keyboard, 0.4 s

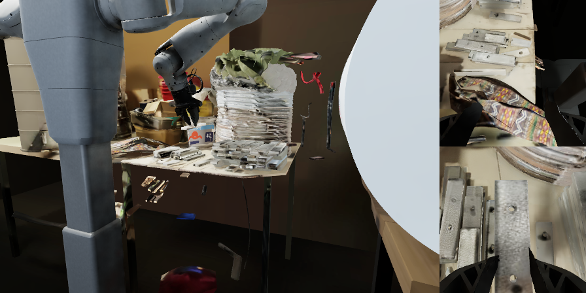R -107 97 1015, 25 88 40, 85 0 -53, 29. L -453 -80 1121, 54 81 -21, -37 1 -93, 59. Camera 248, 0 18 98, 100 0 0

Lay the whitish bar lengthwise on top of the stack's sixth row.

R> d12 r10 s10 q4 x29
